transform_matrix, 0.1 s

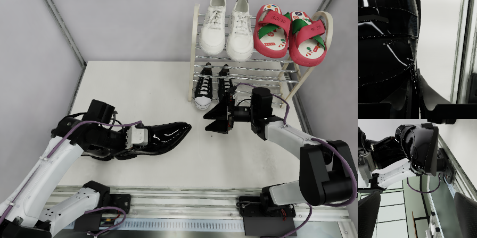R 260 -82 208, 14 98 -17, 1 -17 -99, 83. L 155 183 178, 9 -64 -77, -100 -8 -5, 4. Camera -119 15 861, 51 1 -86, 2 -100 -1
right matrix: 0.990 0.013 0.138 0.260 -0.134 -0.168 0.977 -0.082 0.036 -0.986 -0.165 0.208; gripper: 0.083
left matrix: 0.029 -0.995 0.094 0.155 -0.768 -0.083 -0.636 0.183 0.640 -0.054 -0.766 0.178; gripper: 0.004

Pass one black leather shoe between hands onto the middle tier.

right matrix: 0.995 0.005 0.099 0.258 -0.097 -0.160 0.982 -0.080 0.021 -0.987 -0.159 0.209
left matrix: 0.023 -0.995 0.100 0.157 -0.769 -0.081 -0.634 0.183 0.639 -0.062 -0.767 0.180; gripper: 0.000
